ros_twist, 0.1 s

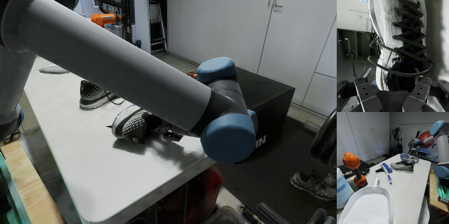R 462 -179 69, -19 94 -29, 18 -25 -95, 70. Camera 139 -602 435, 57 61 -55, 73 -69 0

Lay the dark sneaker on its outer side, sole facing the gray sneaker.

twist: {linear: {x: 0.011, y: -0.053, z: 0.115}, angular: {x: -0.47, y: -0.11, z: 0.04}}
gripper: {position: 0.070}
